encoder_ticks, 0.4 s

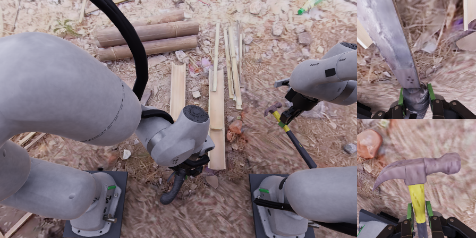R joints 4 -6 -17 -162 4 138 -45, 276 -398 121, -29 14 -95, 47 -84 -27, 25. L joints -11 7 -57 -157 -18 147 -34, 68 23 96, -33 11 -94, -31 -95 0, 39. Camera -22 19 858, 39 2 -92, 2 -100 -2
2096,1985,1852,206,2091,3621,1534,25,1918,2128,1394,259,1845,3719,1664,39

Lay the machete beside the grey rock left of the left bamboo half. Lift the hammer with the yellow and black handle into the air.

2135,2045,1855,295,2293,3504,1437,0,1970,2112,1448,261,1872,3695,1732,0
